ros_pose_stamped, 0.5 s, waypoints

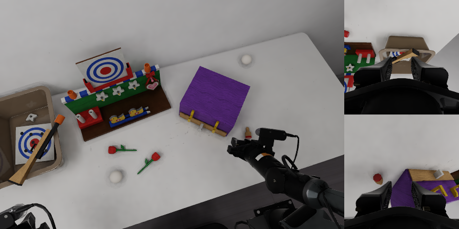R 251 -277 68, 65 -2 -76, 32 91 25, 38. L 200 331 209, 61 13 -78, -17 98 3, 32. Camera 130 -7 767, 37 -11 -92, -30 -96 0
right_pose: {position: {x: 0.2515, y: -0.2772, z: 0.0679}, orientation: {x: 0.200, y: 0.917, z: 0.061, w: 0.340}}
right_gripper: {position: 0.0378}
left_pose: {position: {x: 0.1997, y: 0.3311, z: 0.2089}, orientation: {x: -0.077, y: 0.940, z: 0.042, w: 0.331}}
left_gripper: {position: 0.0322}

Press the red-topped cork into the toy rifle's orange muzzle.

right_pose: {position: {x: 0.2381, y: -0.3159, z: 0.0550}, orientation: {x: 0.169, y: 0.912, z: -0.042, w: 0.372}}
right_gripper: {position: 0.0380}
left_pose: {position: {x: 0.1997, y: 0.3311, z: 0.2090}, orientation: {x: -0.078, y: 0.940, z: 0.042, w: 0.331}}
